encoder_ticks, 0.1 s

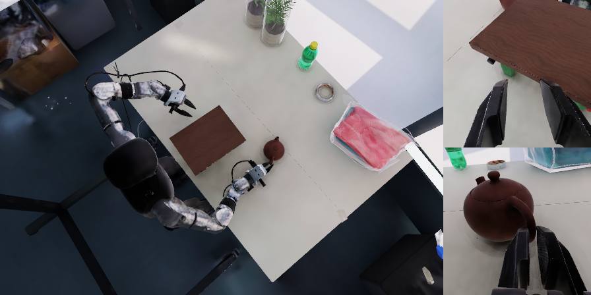R joints -37 -42 68 31 74 -32 -22, 415 -198 33, 98 -4 -17, -5 -100 -4, 9. L joints -83 99 -105 -13 -76 -6 -37, 279 147 142, 43 -75 -50, -87 -50 0, 32. Camera 107 -282 1257, 15 21 -97, 79 -61 -1
1622,1575,2827,2405,2895,1688,1793,9,1101,3174,857,1896,1179,1975,1631,32

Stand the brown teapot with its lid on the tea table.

1639,1599,2811,2444,2897,1630,1832,0,1101,3174,857,1896,1179,1975,1631,33
